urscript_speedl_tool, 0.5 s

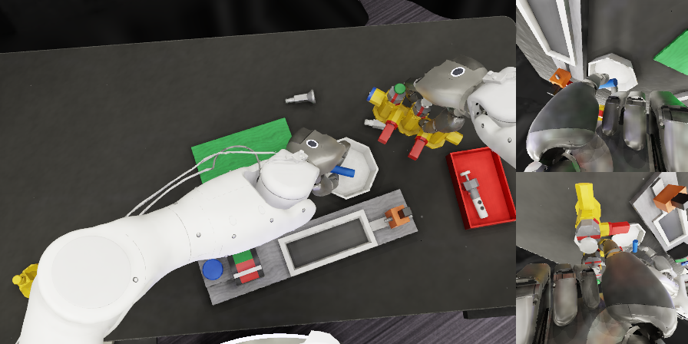R 290 828 322, 0 100 -1, 24 -1 -97, 30, tips -50 -79 199, -47 -117 198, -28 -76 99, -8 -78 92, 10 -84 81. L 149 906 233, 29 95 -5, 19 -1 98, 11, tips -39 90 195, -39 111 196, -19 77 101, 2 79 94, 19 86 84. Camera 956, 0 97 25, 100 0 0

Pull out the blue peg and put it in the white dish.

speedl(in_tool([0.000, 0.000, 0.000, 0.00, 0.00, 0.00]), a=5) # right
rq_move(255) # right
set_thumb([0.000, 0.000, 0.000]) # right
set_index([0.000, 0.000, 0.000]) # right
set_middle([0.000, 0.000, 0.000]) # right
set_ring([0.000, 0.000, 0.000]) # right
set_little([0.000, 0.000, 0.000]) # right
speedl(in_tool([-0.017, -0.003, 0.017, 0.00, 0.00, 0.00]), a=5) # left
rq_move(255) # left
set_thumb([0.000, 0.000, 0.000]) # left
set_index([0.000, 0.000, 0.000]) # left
set_middle([0.000, 0.000, 0.000]) # left
set_ring([0.000, 0.000, 0.000]) # left
set_little([0.000, 0.000, 0.000]) # left
